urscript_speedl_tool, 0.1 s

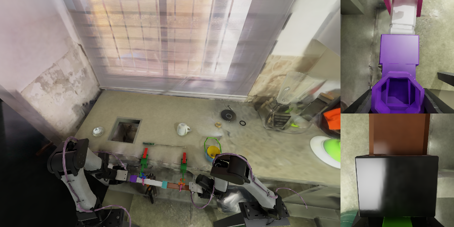R 180 1045 233, -33 93 17, 8 -15 99, 32. L -280 955 284, 53 84 10, -6 15 -99, 39. Camera 875, 0 77 64, 100 0 0

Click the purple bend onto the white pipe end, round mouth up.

speedl(in_tool([0.000, 0.000, 0.000, 0.00, 0.00, 0.00]), a=5) # right
rq_move(196) # right
speedl(in_tool([0.006, -0.004, 0.011, -0.03, 0.01, 0.05]), a=5) # left
rq_move(175) # left
